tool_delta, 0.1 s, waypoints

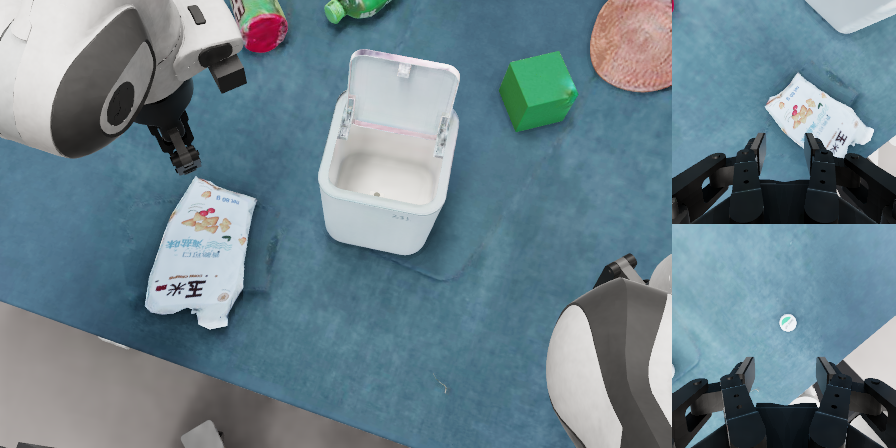R 277 664 127, 1 100 -2, 46 -2 -89, 55. L -170 677 348, -1 100 -1, 45 0 -89, 36. Camera 860, 0 93 36, 100 0 0

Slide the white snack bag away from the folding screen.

R512508560501500456501 L547478565499501455499
